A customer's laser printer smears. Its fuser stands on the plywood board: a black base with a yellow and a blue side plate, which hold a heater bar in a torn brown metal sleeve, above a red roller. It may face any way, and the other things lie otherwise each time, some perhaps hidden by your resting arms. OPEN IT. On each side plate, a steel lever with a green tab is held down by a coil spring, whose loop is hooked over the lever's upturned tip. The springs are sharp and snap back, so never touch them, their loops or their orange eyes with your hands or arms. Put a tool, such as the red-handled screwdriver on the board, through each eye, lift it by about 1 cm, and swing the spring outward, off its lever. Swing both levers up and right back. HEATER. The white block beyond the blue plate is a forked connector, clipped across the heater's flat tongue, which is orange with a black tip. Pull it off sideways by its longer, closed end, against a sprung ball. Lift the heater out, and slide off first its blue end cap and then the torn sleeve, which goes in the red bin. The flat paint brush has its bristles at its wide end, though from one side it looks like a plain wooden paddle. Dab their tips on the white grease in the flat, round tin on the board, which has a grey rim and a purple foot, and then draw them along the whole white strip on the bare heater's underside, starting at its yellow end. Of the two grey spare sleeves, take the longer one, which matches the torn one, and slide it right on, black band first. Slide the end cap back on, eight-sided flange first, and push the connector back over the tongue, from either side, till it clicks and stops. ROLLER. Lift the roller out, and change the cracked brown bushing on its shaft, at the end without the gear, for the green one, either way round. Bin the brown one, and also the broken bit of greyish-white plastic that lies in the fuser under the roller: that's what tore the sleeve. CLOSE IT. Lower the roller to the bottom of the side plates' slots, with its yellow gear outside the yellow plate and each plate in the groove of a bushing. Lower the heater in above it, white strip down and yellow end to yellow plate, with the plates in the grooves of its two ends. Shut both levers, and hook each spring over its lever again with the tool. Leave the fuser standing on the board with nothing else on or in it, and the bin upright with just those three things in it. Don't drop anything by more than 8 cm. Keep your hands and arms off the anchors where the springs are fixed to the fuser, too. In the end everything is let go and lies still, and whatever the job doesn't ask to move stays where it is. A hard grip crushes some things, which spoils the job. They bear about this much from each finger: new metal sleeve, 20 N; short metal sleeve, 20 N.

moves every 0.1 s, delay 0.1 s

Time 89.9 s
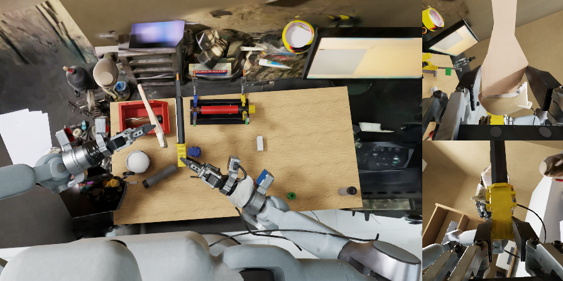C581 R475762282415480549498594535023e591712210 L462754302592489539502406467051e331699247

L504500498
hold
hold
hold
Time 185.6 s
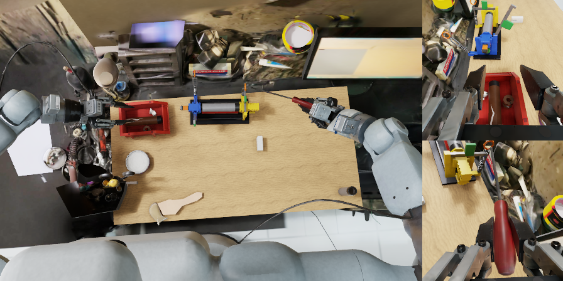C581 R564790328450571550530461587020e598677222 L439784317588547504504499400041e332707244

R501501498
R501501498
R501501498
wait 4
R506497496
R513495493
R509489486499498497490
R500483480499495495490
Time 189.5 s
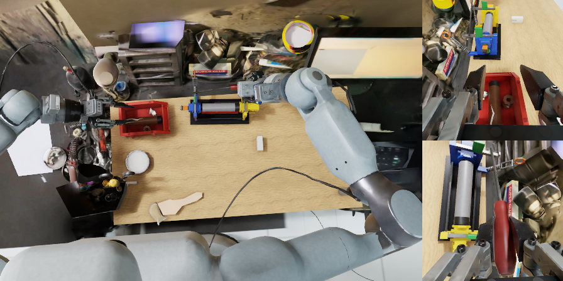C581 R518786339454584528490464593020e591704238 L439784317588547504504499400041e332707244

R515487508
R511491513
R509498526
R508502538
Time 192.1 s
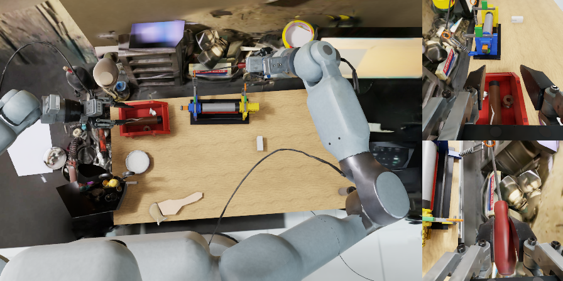C581 R522787357455584529490463592020e583713250 L439784317588547504504499400041e332707244

R484505500
R478508498
R476509498
R475505494
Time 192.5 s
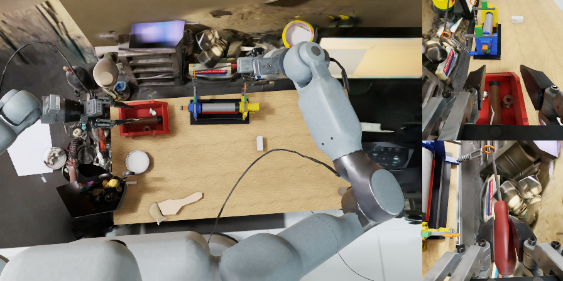C581 R515789357455584530490463592020e582714251 L439784317588547504504499400041e332707244

R476500491
R479494489
R480491487
R486488484
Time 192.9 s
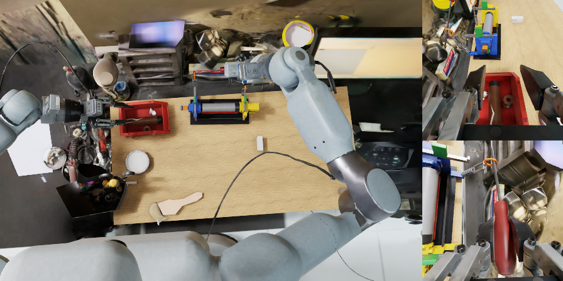C581 R507788352456585529490463592020e582715250 L439784317588547504504499400041e332707244

R490486481
R494489481
R495492481
R496495484
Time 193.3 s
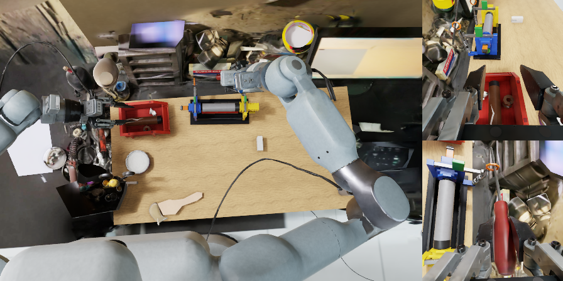C581 R506786346456585529490463592020e585713246 L439784317588547504504499400041e332707244

R496496489
R496501496
R497506500
R498507501
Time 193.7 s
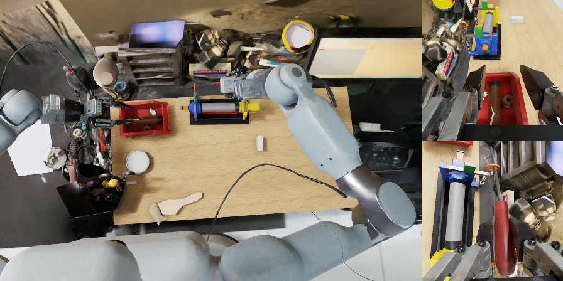C581 R506786342456585529490463592020e587712243 L439784317588547504504499400041e332707244

R500507500
R509500500
R518493501e505495493
R529487502e508490490
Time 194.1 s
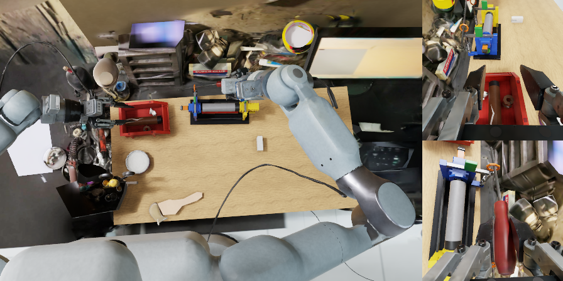C581 R508786342455584529489463592020e587711242 L439784317588547504504499400041e332707244

R533485501
R531486502
R525489501
R516493500
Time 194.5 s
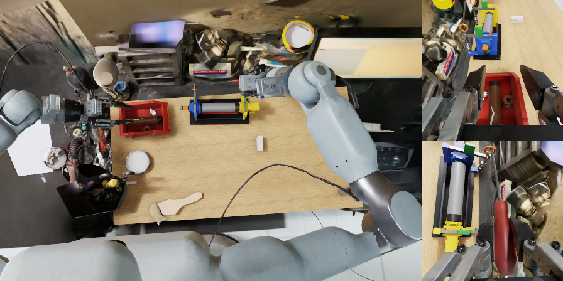C581 R520781342455584529490462592020e590706238 L439784317588547504504499400041e332707244

R511496500
R505498500
R503499500
hold
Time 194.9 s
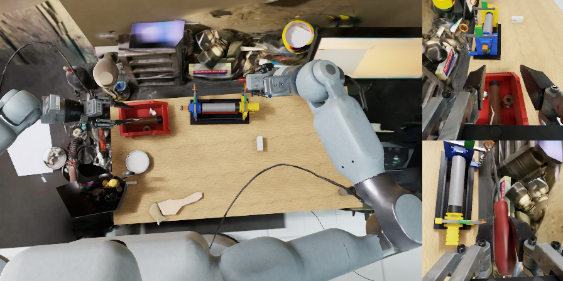C581 R522780342455584529490462592020e591704237 L439784317588547504504499400041e332707244

hold
R509496499
R516493497
R521496484498502504490
R520500470495503508490
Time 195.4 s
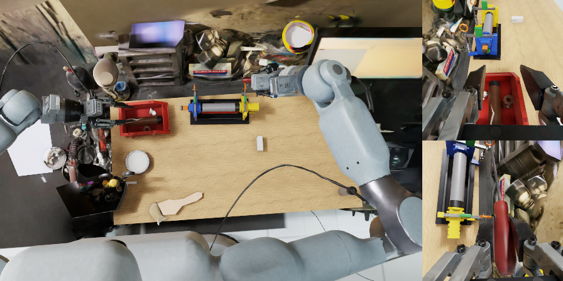C581 R526778341453584529491463592020e593701235 L439784317588547504504499400041e332707244

R513512451493504511490
R501519438492505513490
R494528428490504511490
R490530428491502511490
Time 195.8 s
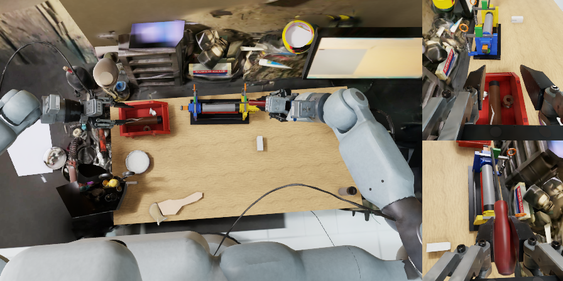C581 R529781321441577526503470595020e598686224 L439784317588547504504499400041e332707244

R487531428491502511490
R488532429490503510490
R486534431490502511490
R486536433489502511490
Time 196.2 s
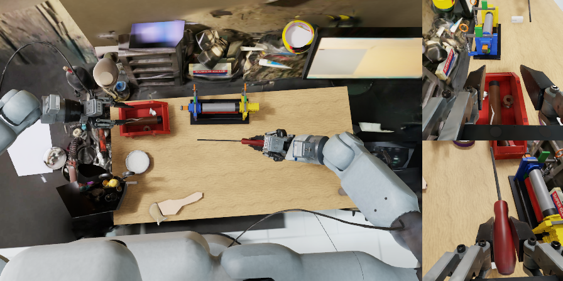C581 R523795290428567519511484598020e598678221 L439784317588547504504499400041e332707244

R489541442489503511490
R491544451490503510490
R497543470493502506490
R501539485496501502490e494542487
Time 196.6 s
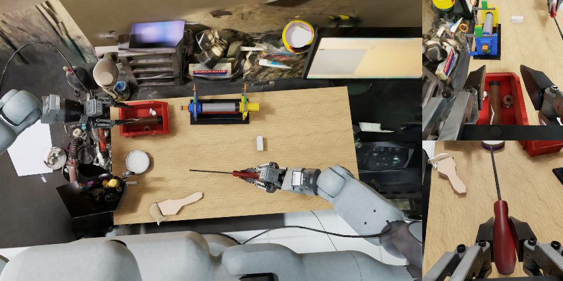C581 R518811271420558512514499599020e597689220 L439784317588547504504499400041e332707244

R504532497e493535487
R504527500
R503518502
R501512502
